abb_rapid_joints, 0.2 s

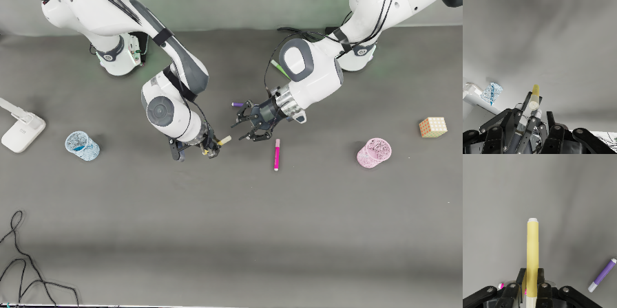R joints 35 26 5 -103 21 130 101, 471 -50 173, -16 29 -94, -95 -30 7, 14. L joints 22 32 -74 -126 -71 183 -101, 452 26 230, 19 -75 -63, 76 52 -39, 41. Camera 832 34 1057, -34 -4 -94, -1 100 -4
T_ROB_R: MoveAbsJ [34.7,25.5,4.6,-102.7,21.1,130.1,101.0], vmax, fine, tool0;
T_ROB_R: g_MoveTo 14.4;
T_ROB_L: MoveAbsJ [21.8,31.7,-74.5,-126.4,-70.7,182.6,-100.7], vmax, fine, tool0;
T_ROB_L: g_MoveTo 40.9;

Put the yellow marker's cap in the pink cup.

T_ROB_R: g_MoveTo 0.2;
T_ROB_L: MoveAbsJ [17.4,37.5,-72.1,-123.3,-70.1,186.6,-98.4], vmax, fine, tool0;
T_ROB_L: g_MoveTo 41.1;
